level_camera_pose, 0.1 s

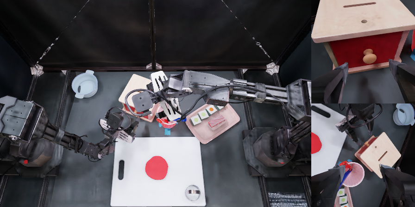R -16 665 333, -39 90 17, -36 -32 88, 59. L -120 869 371, 49 35 80, 85 1 -52, 59. Camera 937, -1 89 45, 100 2 0
R496666333461590517464468588059 L470717343549535580585501448059

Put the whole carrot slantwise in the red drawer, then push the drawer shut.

R496666333461590517464468588060 L466715339550535579585501447060
